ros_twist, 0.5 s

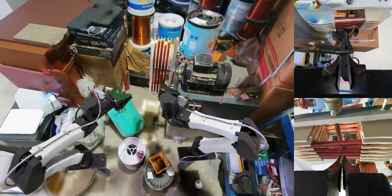R 301 -130 778, 98 -19 -10, -7 15 -99, 1. L 239 51 769, 66 -75 -3, 8 3 100, 14. Camera -195 -12 1396, 55 -4 -83, -7 -100 0

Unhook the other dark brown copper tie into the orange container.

right_twist: {linear: {x: -0.031, y: 0.001, z: 0.004}, angular: {x: 0.05, y: -0.04, z: 0.10}}
right_gripper: {position: 0.000}
left_twist: {linear: {x: 0.000, y: 0.000, z: 0.000}, angular: {x: 0.00, y: 0.00, z: 0.00}}
left_gripper: {position: 0.014}
